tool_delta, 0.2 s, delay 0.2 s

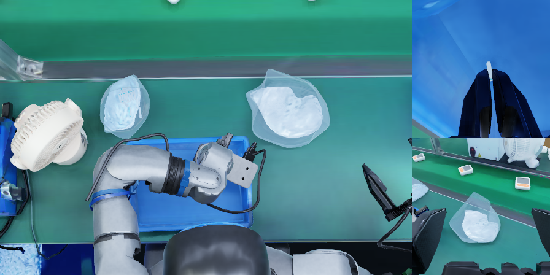R 283 703 107, -47 28 84, 88 5 47, 82. L 5 945 143, -6 98 17, -42 13 -90, 4. Camera 971, 0 98 19, 100 0 0

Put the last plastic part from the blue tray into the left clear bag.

R500500500500500500500 L455498416502499505496
